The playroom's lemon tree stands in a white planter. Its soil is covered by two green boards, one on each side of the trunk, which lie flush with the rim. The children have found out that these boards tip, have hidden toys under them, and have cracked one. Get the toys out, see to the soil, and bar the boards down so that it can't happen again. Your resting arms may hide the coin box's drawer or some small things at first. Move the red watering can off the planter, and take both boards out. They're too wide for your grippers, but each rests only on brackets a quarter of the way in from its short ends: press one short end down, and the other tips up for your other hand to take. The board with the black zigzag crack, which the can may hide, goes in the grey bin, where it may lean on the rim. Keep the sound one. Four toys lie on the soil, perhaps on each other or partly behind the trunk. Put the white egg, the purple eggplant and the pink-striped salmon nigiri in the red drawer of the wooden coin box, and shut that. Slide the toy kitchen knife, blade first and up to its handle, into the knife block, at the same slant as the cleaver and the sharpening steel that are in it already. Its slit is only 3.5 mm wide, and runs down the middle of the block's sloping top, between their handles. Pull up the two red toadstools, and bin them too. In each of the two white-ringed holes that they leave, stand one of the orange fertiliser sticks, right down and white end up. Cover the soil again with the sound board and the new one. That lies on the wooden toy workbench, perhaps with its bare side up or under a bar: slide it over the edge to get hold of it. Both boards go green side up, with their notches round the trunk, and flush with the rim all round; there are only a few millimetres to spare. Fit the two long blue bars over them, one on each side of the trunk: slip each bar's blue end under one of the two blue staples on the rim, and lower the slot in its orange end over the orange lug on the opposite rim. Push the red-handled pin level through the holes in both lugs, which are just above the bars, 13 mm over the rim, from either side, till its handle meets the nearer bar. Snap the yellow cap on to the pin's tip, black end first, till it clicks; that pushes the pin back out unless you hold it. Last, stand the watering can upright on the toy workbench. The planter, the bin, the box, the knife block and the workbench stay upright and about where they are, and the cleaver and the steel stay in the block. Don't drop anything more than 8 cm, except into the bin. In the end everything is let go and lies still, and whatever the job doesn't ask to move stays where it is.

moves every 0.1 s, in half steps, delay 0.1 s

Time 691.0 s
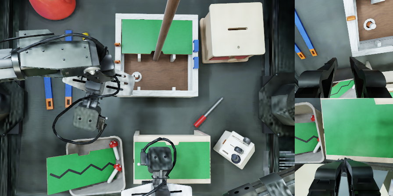C588 R501639198487599499401487503000 L473643258494598479599503484024

R506530502 L461494485490472502500
R504526514 L459496480490472502500
R502526525 L447500476486466504500
R502522525 L462498483490474502500
R500522534 L462500480489472504500
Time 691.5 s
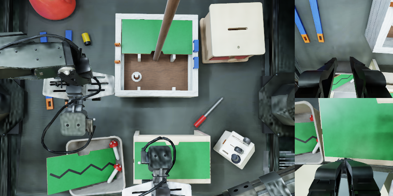C588 R501641198487599499401487502000 L462644253494595469600508506024

R495520549502504494500 L452502472486464507500
R495522559502504494500 L451504468484458510500
R495520564504504495500 L459502468485458511500
R497520566504504495500 L469502468484458513500
R498520564504504495500 L475502468483458514500
